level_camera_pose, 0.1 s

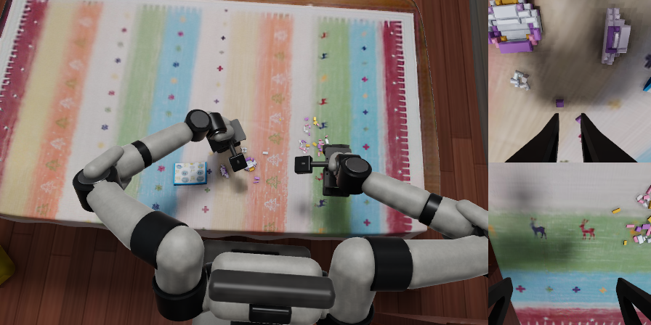R 237 1086 294, 0 100 0, 6 0 100, 89. L -51 1178 416, 0 100 1, -92 0 -40, 18. Camera 1221, 0 96 29, 100 0 0
R559771324500600500506500600089 L487795354500600501408500460018

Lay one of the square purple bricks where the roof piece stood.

L489795356500600501408500460018
